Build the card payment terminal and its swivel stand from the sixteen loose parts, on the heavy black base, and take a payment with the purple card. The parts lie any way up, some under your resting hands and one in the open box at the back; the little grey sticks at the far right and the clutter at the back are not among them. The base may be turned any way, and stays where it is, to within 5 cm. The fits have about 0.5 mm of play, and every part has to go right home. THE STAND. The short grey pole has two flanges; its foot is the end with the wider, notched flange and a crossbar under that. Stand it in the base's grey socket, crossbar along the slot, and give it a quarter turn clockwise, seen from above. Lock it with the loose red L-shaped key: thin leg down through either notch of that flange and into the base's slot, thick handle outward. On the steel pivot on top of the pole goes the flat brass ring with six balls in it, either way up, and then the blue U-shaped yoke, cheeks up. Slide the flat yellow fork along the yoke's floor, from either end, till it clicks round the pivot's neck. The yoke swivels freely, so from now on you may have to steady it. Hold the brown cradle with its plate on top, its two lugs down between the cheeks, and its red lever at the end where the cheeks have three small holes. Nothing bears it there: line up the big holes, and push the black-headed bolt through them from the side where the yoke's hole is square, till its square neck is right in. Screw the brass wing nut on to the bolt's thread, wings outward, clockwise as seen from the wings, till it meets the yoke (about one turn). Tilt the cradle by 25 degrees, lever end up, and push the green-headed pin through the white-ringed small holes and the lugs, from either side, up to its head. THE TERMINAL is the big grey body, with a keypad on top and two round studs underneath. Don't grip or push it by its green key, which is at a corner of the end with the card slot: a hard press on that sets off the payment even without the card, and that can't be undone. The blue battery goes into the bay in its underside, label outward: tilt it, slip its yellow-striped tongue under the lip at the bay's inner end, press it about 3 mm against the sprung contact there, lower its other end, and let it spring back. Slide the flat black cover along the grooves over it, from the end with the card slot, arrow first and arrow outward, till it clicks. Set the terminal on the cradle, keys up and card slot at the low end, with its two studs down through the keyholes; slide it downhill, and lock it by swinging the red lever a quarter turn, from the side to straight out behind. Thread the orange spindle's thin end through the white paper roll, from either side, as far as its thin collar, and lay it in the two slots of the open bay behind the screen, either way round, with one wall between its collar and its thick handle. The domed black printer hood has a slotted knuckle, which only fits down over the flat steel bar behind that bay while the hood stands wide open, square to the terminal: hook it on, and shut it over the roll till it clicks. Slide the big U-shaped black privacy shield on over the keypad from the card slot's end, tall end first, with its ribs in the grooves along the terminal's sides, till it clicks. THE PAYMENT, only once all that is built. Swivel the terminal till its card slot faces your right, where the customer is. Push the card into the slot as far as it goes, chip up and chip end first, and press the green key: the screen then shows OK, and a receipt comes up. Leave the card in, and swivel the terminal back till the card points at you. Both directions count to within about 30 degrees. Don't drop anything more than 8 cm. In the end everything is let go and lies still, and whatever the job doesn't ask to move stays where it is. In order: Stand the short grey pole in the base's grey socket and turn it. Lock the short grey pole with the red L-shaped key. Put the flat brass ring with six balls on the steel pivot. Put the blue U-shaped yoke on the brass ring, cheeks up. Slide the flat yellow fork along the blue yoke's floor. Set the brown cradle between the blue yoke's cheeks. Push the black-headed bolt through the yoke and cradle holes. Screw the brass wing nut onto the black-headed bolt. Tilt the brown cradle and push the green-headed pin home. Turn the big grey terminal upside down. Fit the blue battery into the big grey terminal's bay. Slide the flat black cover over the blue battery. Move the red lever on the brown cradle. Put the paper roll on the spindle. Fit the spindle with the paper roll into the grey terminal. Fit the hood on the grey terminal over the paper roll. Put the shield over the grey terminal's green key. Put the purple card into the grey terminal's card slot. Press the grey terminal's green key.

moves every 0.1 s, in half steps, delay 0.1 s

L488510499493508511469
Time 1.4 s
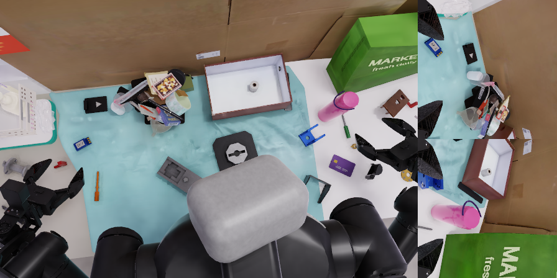C581 R616723300461560570587500549092e595702187 L396725272522560577597498474093e442702168

L476522497483518522470
L466530494476526532475
L464534494474528535489
L462538494474530537500e419444485
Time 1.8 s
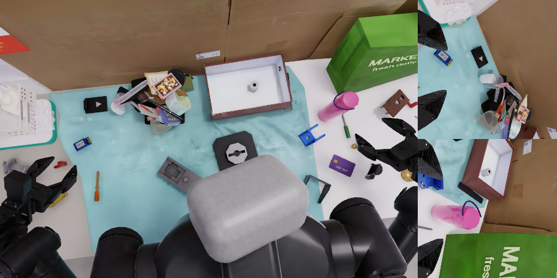C581 R616723300461560570587500549092e595702187 L391729272520572567592511462064e433697166

L462538494474530535500e421442491
L463538492472530535500
L462536494472530537500
L462538494472530537500
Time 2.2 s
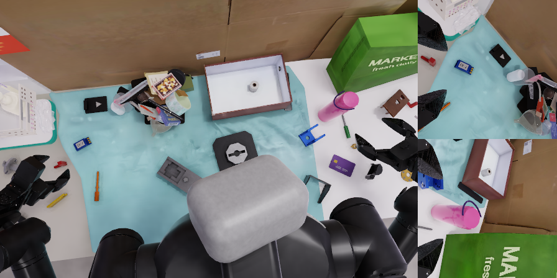C581 R616723300461560570587500549092e595702187 L383736271510587549577524441063e418687165

L463538492474530535500
L463538492474530535500
L463536492472530537500
L462536494472530537500
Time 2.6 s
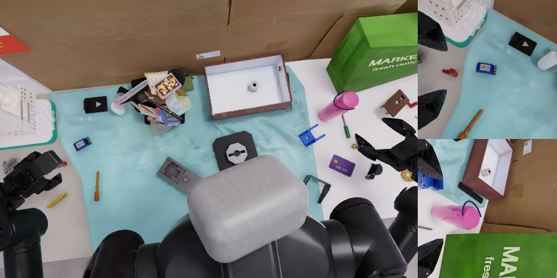C581 R616723300461560570587500549092e595702187 L374742269494595531556529422063e407678168

L464536494472530535500
L463538492472530535500
L462538494474530535500
L465538492472530535500
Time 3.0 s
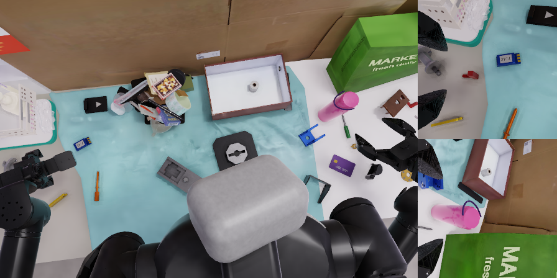C581 R616723300461560570587500549092e595702187 L366749269473595517531525408063e397669175

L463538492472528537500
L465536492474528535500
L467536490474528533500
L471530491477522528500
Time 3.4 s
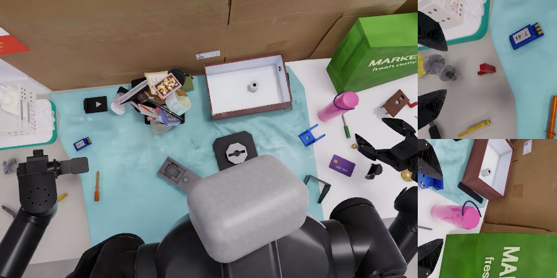C581 R616723300461560570587500549092e595702187 L358755268452587508507513401063e389662186

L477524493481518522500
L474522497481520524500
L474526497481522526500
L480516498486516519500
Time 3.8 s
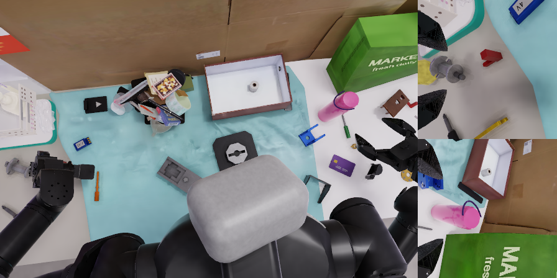C581 R616723300461560570587500549092e595702187 L353760267438578504492499400063e385659197

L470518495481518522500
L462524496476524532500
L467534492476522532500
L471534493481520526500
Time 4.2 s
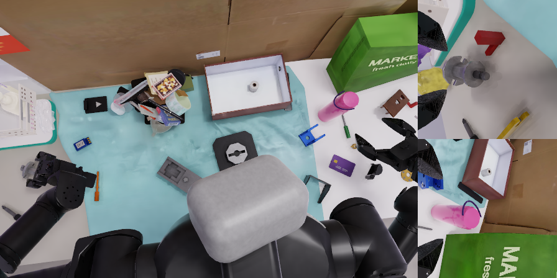C581 R616723300461560570587500549092e595702187 L346764267424565505478482404063e386664200

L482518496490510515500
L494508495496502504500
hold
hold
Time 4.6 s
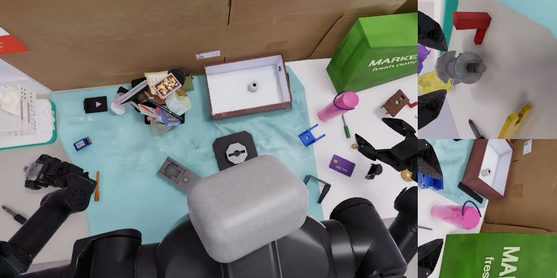C581 R616723300461560570587500549092e595702187 L343767266419559506474474407063e389671199

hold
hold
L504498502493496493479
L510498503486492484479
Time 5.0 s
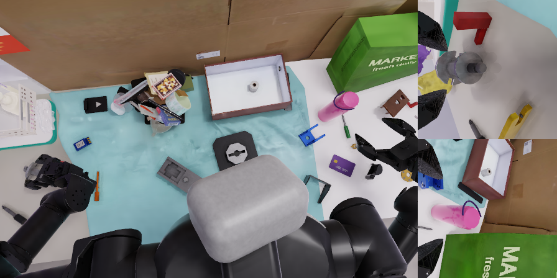C581 R616723300461560570587500549092e595702187 L344767265420560505474473407061e388671200

L509490511487492486483
L507490511491494489494
L507496507491494489500
L505494507491492491500
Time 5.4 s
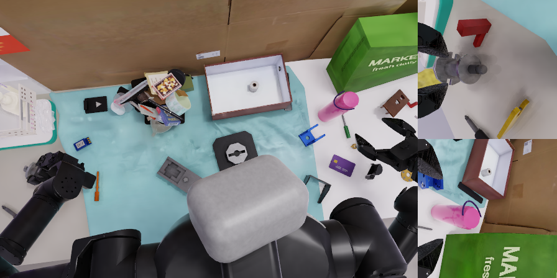C581 R616723300461560570587500549092e595702187 L346767266427568495476467409042e387669203

L505494507489492489500
L509496505489492487500
L507494505489492489500
L507496505489492489500
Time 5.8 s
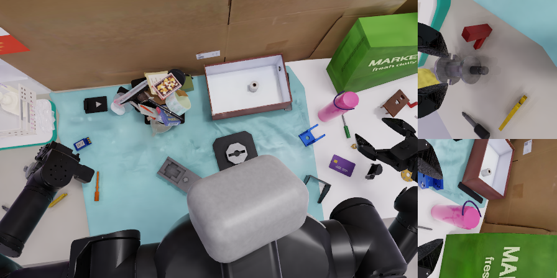C581 R616723300461560570587500549092e595702187 L347766266433573485478461411042e387669205

L507498505489492487500
L507496505491492487500
L506496505491492489500
L506496505491494491500
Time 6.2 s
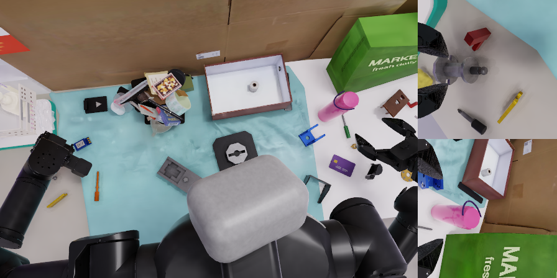C581 R616723300461560570587500549092e595702187 L349766267441577476479456413042e388671209

L509498505487492486500
L514498504484488482500
L507498507491492489500
L503500506
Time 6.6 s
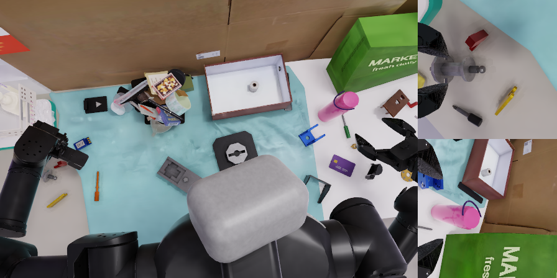C581 R616723300461560570587500549092e595702187 L351765267450579466479450416042e389675213

L502504498
L502502498
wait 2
L495514493
L487524488
L482530484
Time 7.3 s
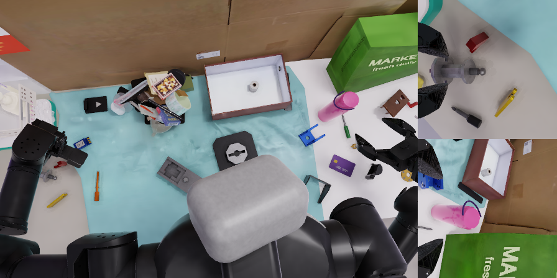C581 R616723300461560570587500549092e595702187 L350766267451580465479450416042e390676214

L482530484
L482530484
L481530486
L489518491500498500460
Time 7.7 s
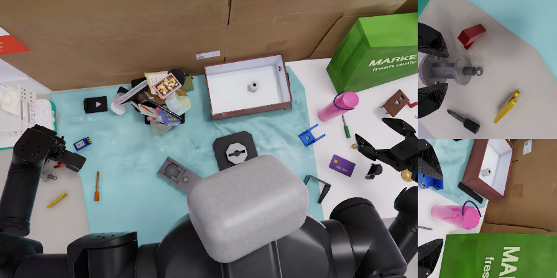C581 R616723300461560570587500549092e595702187 L347772264451580465479450416042e391677214

L496506496500498500460
L500500502500500500467
L500500502500500500475
L500500500500500500474
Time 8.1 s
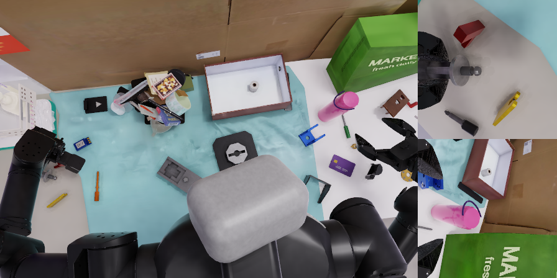C581 R616723300461560570587500549092e595702187 L346774264451580465479450416026e391678215

L500500500500500500474
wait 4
R464502494498490500470 L502466500
R431502488498480502470 L506434501500498498490
R395502484496468502474 L542424507500492486490
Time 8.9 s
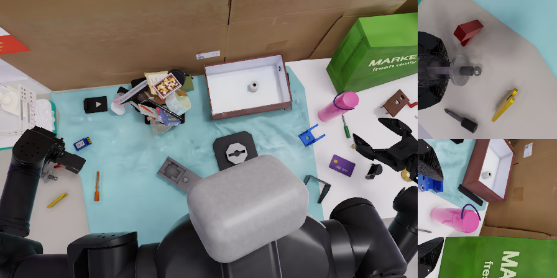C581 R612724299458561568585500552081e596701186 L347771263452580464479450416026e390676214

R377506480494464501489e529466471 L580434507499488472490
R368504479494460501500e541462475 L606450510500486464490
R368508473494460503500 L608454510498484464490
R378506478496464504500 L613462511498484462490e489472509
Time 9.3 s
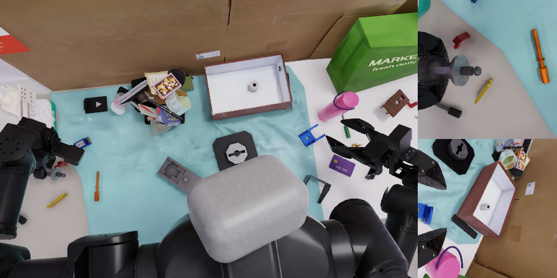C581 R588724295443562553570503571063e601696183 L364759264474587459477453415026e387670212

R386504479496466502500 L615468511499484460490e489470509
R409502484496472502500e543484515 L610466509496486463490
R427502486496478502500e540486517 L616470509496484461490
R421506483496476502500 L622472510499482460490
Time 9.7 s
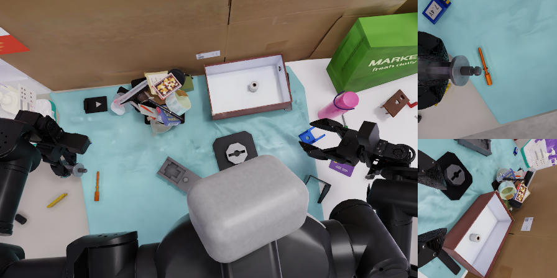C581 R568725292432562538553506584063e607695185 L389752265505589456475458413026e386667213

R403504483496472502500 L620474510499482460490e498492502
R383502481496466502500 L620478508497484459490e498490504
R372500479496462502500 L614478505496484461490
R377500480496462504500 L618480505497484459490
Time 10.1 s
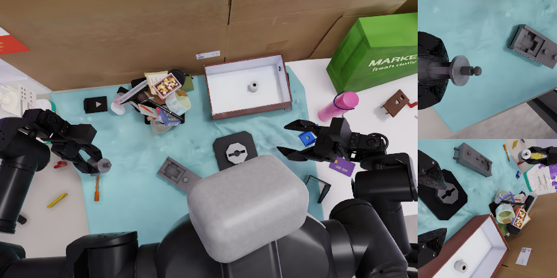C581 R549726289425563522536510593063e614695195 L414747267537583457475464410026e387668213

R389498481498466504500 L622480506497484457490
R413500486498474502500 L624482508497482457490e508522497
R431500488498478502500 L622484508497482459490e510522497
R421502487498476502500 L620488504497484459490
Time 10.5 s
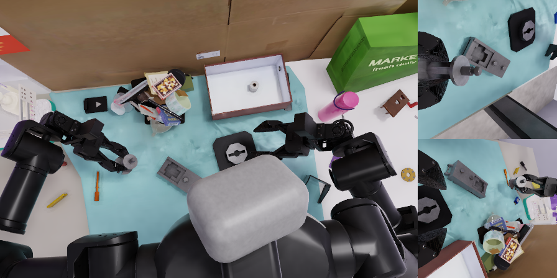C581 R529726285422562504515513598063e618699214 L438743269564566462477470408026e389673212

R401504485496470502500 L624490504497484457490
R383502481496464502500 L627494502497484457490
R375500482496462502500 L626494504497482457490
R372500479496460504500 L610496503496486461490
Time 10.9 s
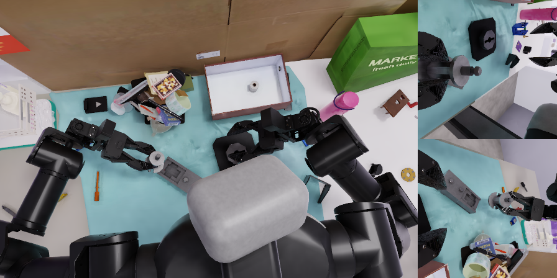C581 R509727282422561485494517598063e612703234 L462742271585544471480475405026e394682210

R374502479498460504500 L593500501496488467490
R391504484498466502500 L550500502498492482490
R407502485498472500500 L516500498499498494490
R448502494498486500500 L500498502
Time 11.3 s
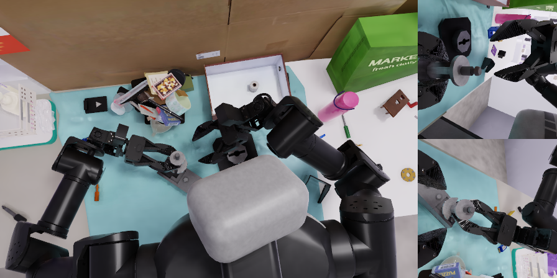C581 R486727278427559465470519593063e597706254 L477742271593528476482476405026e400691208

R482500498 L500496504
L500496502
hold
hold
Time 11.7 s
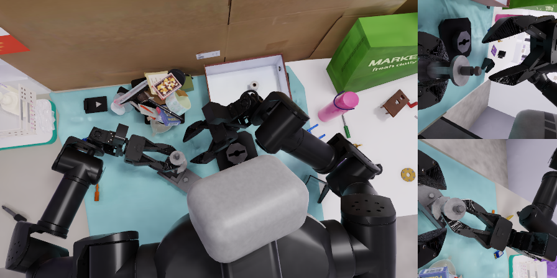C581 R481727277429558462466519592063e592706258 L477742271593528476482476405026e400691208

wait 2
R489508495
R477516487500498500500
R472520485
R472520485
R472520485
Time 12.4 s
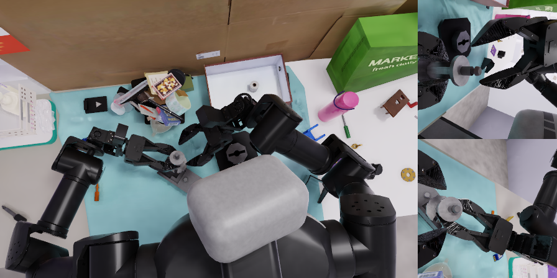C581 R477730275429558461466519592063e589707258 L477741271593528476482476404026e400691208

R472520483500498500500
R483512490500498500460
R494506497500498500460
R500502502500500500460
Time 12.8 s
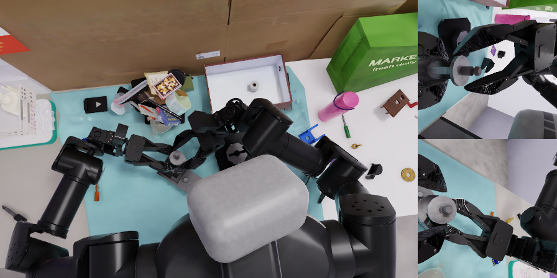C581 R473733273429558460465520591051e586708257 L477741271593528476482476405026e400691208

R500500500500500500460
R500500500500500500460
R500500500500500500460
hold
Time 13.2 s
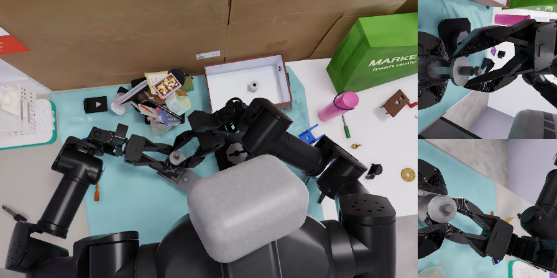C581 R473733273429558460465519591047e586708257 L477741271593528476482476405026e400691208

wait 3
L500500500500500500514
L500500500500500500513
L500500500500500500511
L500502500500500500505
hold
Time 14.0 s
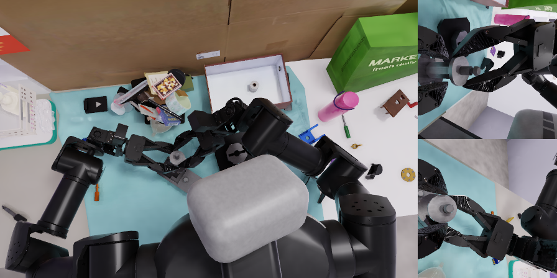C581 R473733273429558460465520591047e586708257 L477741271593527476482476405037e400691208

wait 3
L479496506
L458490511
L446486518
L444484518
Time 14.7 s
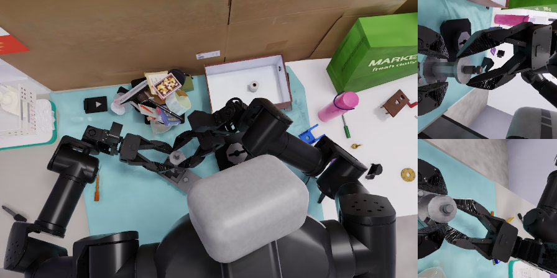C581 R473733273429558460465520591047e586708257 L472740272593527475482476405037e399690209

L466490512
L487496507
hold
hold
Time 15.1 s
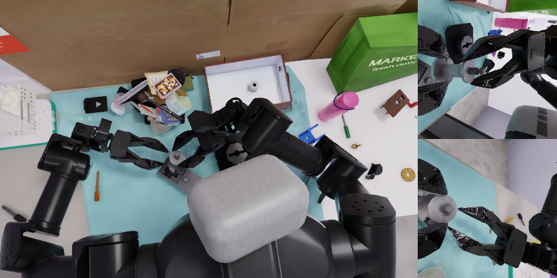C581 R473733273429558460465520591047e587708257 L467738274593527476482476404037e398689210

R532510506504492500490
R565518509510484499490
R585526518510482497490
R581524517510482497490
R564520517508488499490
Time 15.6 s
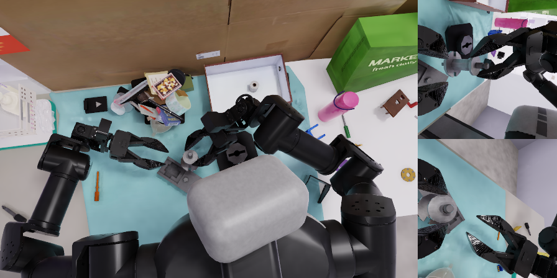C581 R485736274434561456454514588047e596705257 L467738274593527476482476404037e398689210

R549514514506490499490
R545512507506490499490
R547514509506490499490
R555516512506488499490
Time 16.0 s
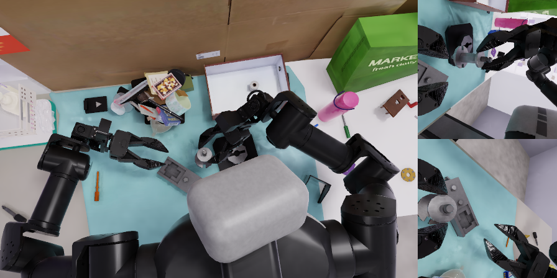C581 R495739276438564454447509584047e604702257 L467738274593527476482476404037e398689210

R559518513506488499490
R565520513508486499490
R569520512508486497490
R561518513508488497490
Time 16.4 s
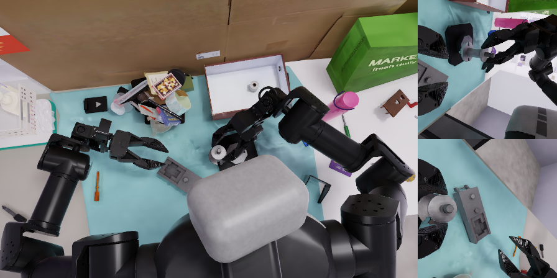C581 R507742278444567451438505578047e610698256 L467738274593527476482476404037e398689210

R549516512506490499490
R557518513506488499490
R571520514508486499490e534468504
R547514511506492499490e526474505
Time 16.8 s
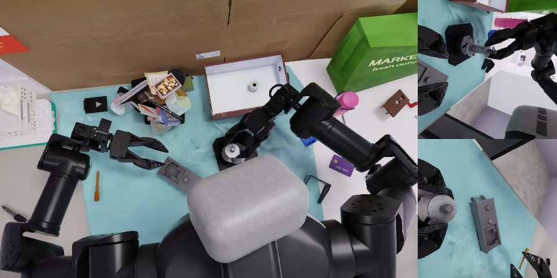C581 R519746280449570450431501572047e615695256 L467738274593527476482476405037e398689210

R517506506
hold
hold
hold
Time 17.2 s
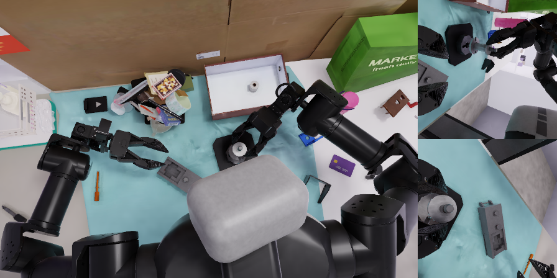C581 R523747281451571450429500571047e618692256 L467738274593527476482476405037e398689210

R498506496
R497514494
R499512492
R500506496
hold
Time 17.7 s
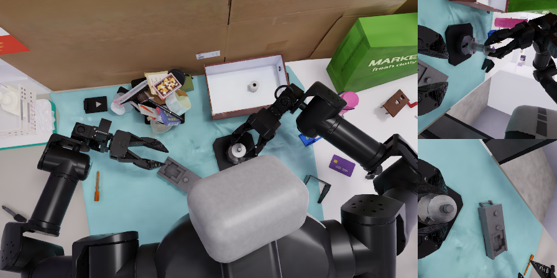C581 R522748280450571450429500570047e618692256 L467738274593527476482476405037e398689210

hold
R500504500
R500508500
R500510498
R500510498
R500510500
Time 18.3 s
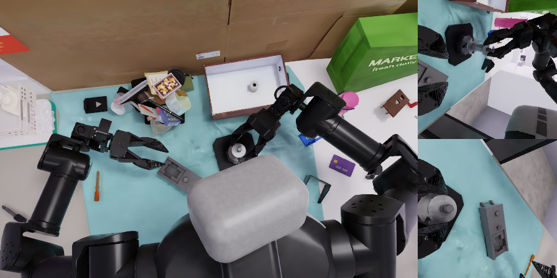C581 R522750280450571450429500571047e618693256 L467738274593527476482476405037e398689210

R500508500e503492506
R500508500e505492507
R500506500500500498490
R500508500
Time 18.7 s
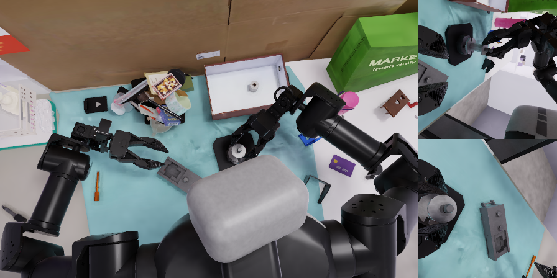C581 R523751280451571450429500571047e618692256 L467738274593527476482476405037e398689210

R500508500
R500510500
R500510500
R500508500
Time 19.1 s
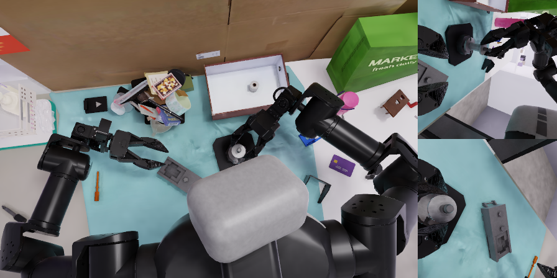C581 R523752280451572450429500571047e618692256 L467738274593527476482476405037e398689210

R500508500
R500508500
R500510500
R500510500
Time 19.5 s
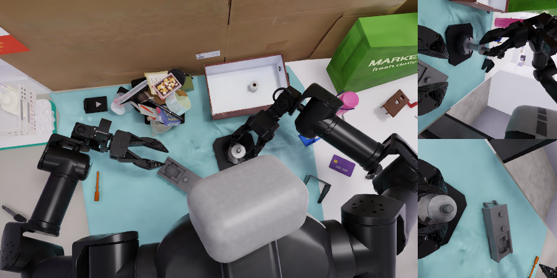C581 R523754280451572450429500571047e617692256 L467738274593527476482476405037e398689210

R500510500
R500508500
R500500500
hold
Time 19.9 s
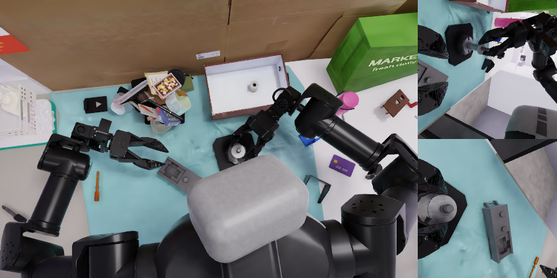C581 R523754280451572450429500570047e617693256 L467738274593527476482476405037e398689210

hold
hold
hold
R500500500500516500490
R500500502500532500490
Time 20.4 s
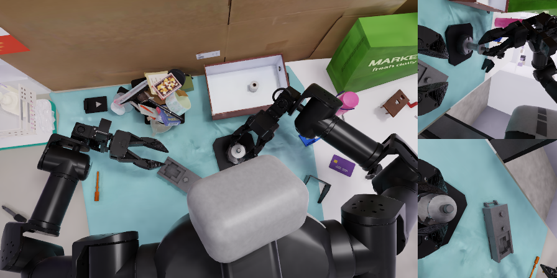C581 R522754280450572451431501572047e618692255 L467738274593527476482476405037e398689210

R500500500500538500490
R500498500500536502490
R500498500502536502490
R500498500502538502490
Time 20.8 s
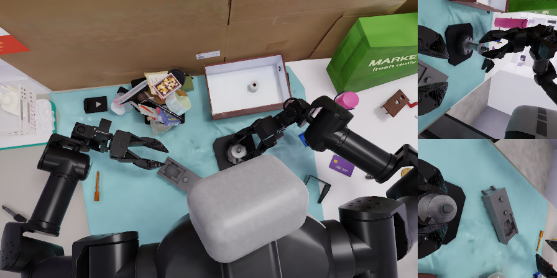C581 R522754281439572466451500587047e625689248 L467738274593527476482476405037e398689210

R500498500500538500490
R500498500498538498490
R500498500498538500490e514498451
R502498500500538500490e510500447
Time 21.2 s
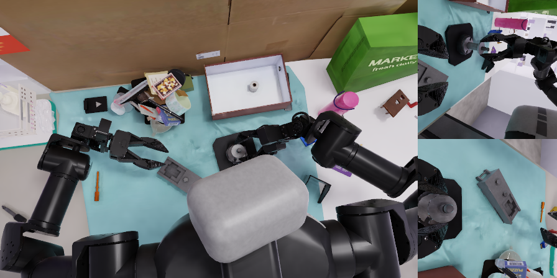C581 R522754281432572484477501597047e630686239 L467738274593527476482476405037e398689210

R500498500500538502490
R500498498500536502490
R502498500500538500490
R500498500500538500490
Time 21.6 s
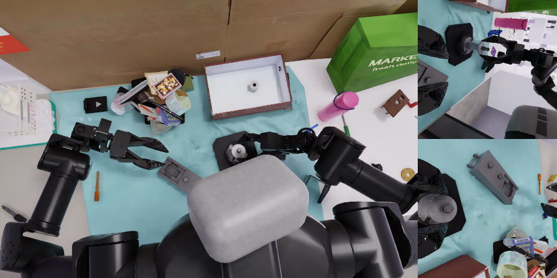C581 R522754282430572503504500600047e632686229 L467738274593527476482476405037e398689210

R500498498500538500490
R500498498500538500490
R500498500500538500490
R500498500500538502490
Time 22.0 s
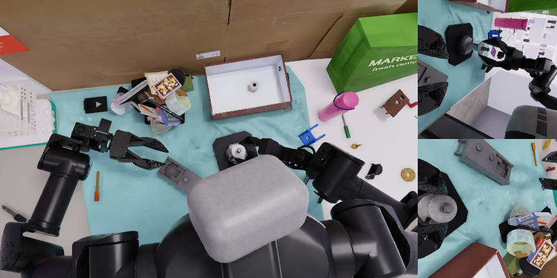C581 R522754282434572522532500595047e629689218 L467738274593527476482476405037e398689210

R500498500500540502490e457526423
R500498498498540502490e449526422
R500498498498540502490
R500498498500538502490
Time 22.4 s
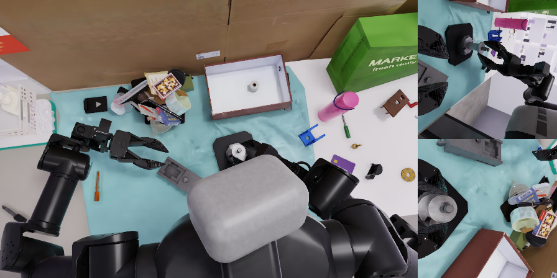C581 R523754282443572540557500582047e620694203 L467738274593527476482476405037e398689210

R498498500500538502490
R498500500500538500490
R496500500500522500490
R500500500500500500490
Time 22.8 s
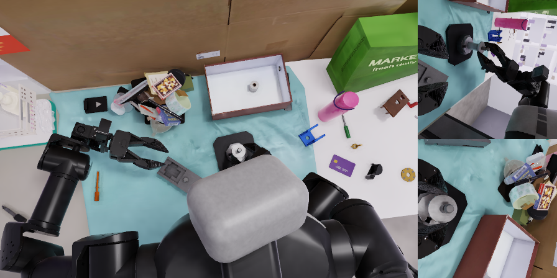C581 R523754283455571553576500565047e610697191 L467738274593527476482476405037e398689210

R500500500500500500490
hold
hold
hold
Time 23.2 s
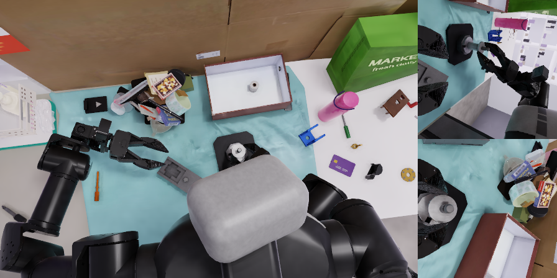C581 R523754283455571554577500564047e608697190 L467738274593527476482476405037e398688210

hold
R500500500500500500514 L466512500500498516491
R500500500500500500512 L432522500500494532491
R507486491500500500511 L397528500503492547492
